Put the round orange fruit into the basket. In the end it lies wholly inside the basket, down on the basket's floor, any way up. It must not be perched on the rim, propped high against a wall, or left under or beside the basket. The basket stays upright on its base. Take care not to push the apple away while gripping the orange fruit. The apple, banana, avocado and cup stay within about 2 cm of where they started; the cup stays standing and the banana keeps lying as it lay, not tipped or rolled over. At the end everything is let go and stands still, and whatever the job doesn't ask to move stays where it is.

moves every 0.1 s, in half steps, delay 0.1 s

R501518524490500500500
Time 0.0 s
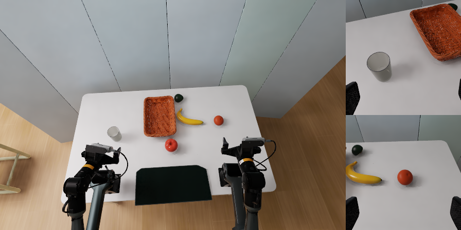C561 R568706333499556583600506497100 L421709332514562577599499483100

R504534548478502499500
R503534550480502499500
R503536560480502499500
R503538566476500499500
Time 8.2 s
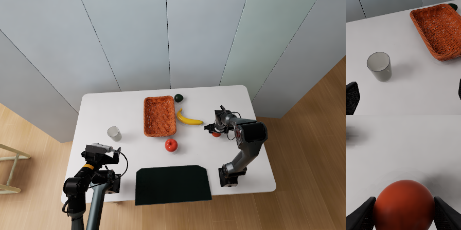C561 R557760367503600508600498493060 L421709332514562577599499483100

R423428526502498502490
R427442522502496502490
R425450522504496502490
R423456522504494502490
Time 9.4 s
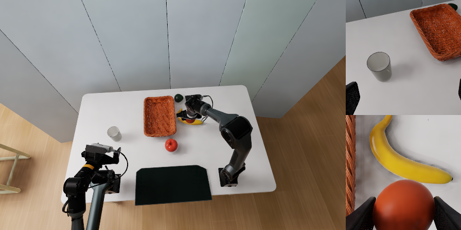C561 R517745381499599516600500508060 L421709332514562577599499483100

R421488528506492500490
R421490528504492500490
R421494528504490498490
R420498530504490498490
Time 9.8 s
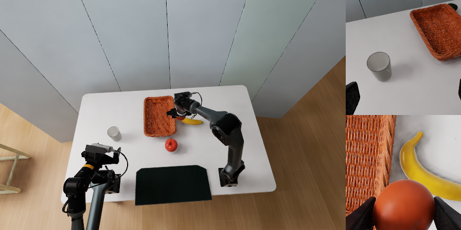C561 R502745386497598518599501514060 L421709332514562577599499483100

R422500528506490498490
R424506528506492500490
R425510526506492500490
R439510523504492500490
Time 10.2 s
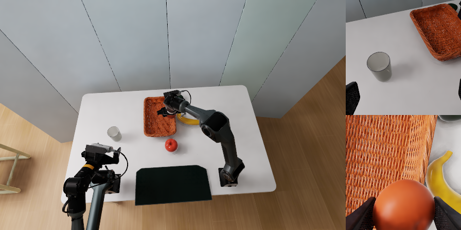C561 R489748391495598521598500520060 L421709332514562577599499483100

R443520521504492498490
R445532521506492498490
R459522518504494498490
R469528512
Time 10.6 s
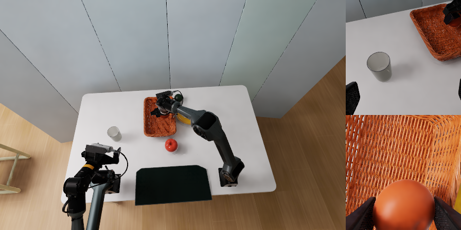C561 R480755393496598522597498524060 L421709332514562577599499483100

R475528515
R479524513
R483522511
R485516511506500504490
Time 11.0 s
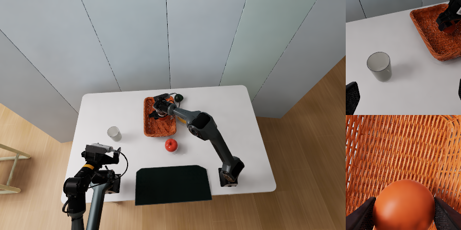C561 R478762394497598521597497525060 L421709332514562577599499483100

R487512511506500504490
R490510509
R494506506
R498504504
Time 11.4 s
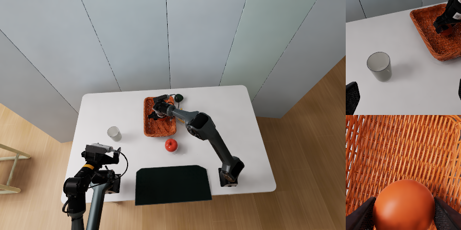C561 R477765395496597523597498525060 L421709332514562577599499483100

R498506504
R498508504
R498510504
R498506504
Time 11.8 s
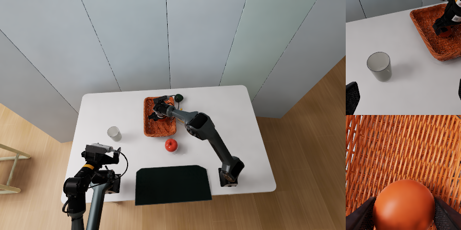C561 R477767395496597523597498525060 L421709332514562577599499483100

hold
hold
hold
hold
R502502500500500500520
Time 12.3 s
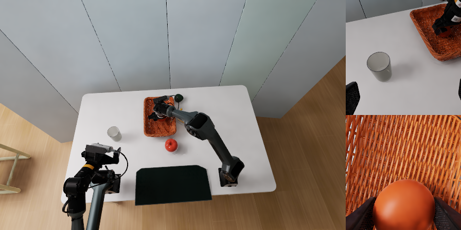C561 R476767395495597524597499525060 L421709332514562577599499483100

R502502500500500500520
R500502500500500500517
hold
R500492502
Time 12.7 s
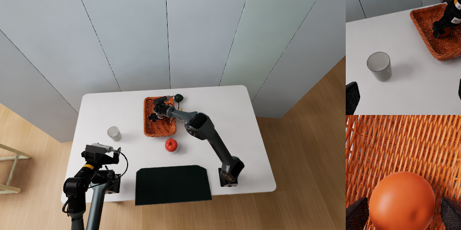C561 R477768395496597523597498525079 L421709332514562577599499483100

R500492502
R500492502
R500466498500500502521
R502438492500500502521
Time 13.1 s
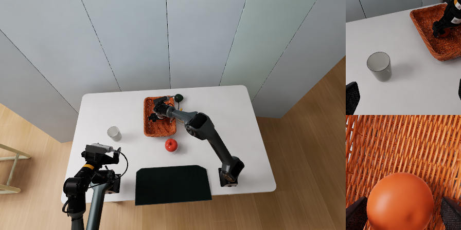C561 R477768395496597523597498525088 L421709332514562577599499483100

R505402486500500500511
R507378478
R507370474
R505368472
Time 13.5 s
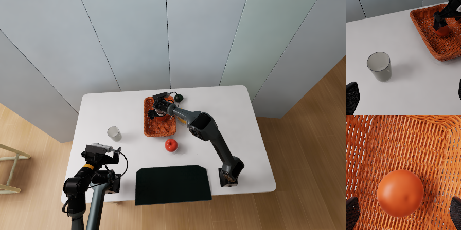C561 R477749394495597525597499524099 L421709332514562577599499483100

R505410478
R503452484
R502482490
R500492492
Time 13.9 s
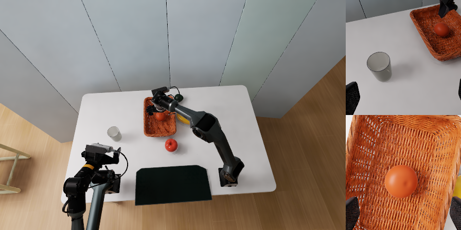C561 R477741392496597525597498524099 L421709332514562577599499483100

R498492492
R498492492
R498494494
R498494496
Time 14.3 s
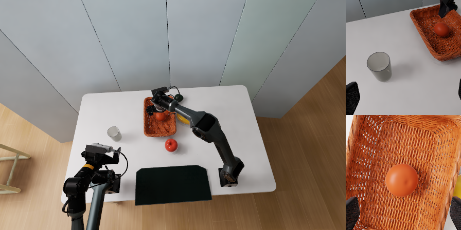C561 R477741392496597524597498525099 L421709332514562577599499483100

R500496500
R500496500
hold
hold
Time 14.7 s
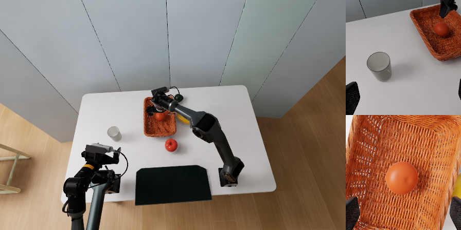C561 R477740391496597523597498525099 L421709332514562577599499483100

hold
hold
hold
hold
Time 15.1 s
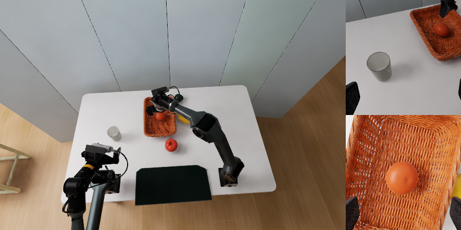C561 R477740391496597523597498525099 L421709332514562577599499483100

hold
hold
hold
hold
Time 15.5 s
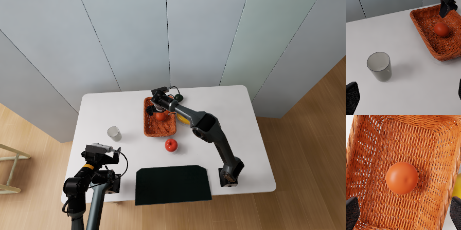C561 R477740391496597523597498525099 L421709332514562577599499483100

hold
hold
hold
hold
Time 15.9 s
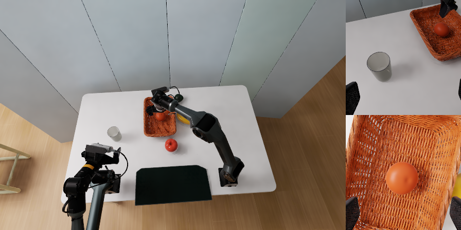C561 R477740391496597523597498525099 L421709332514562577599499483100

done
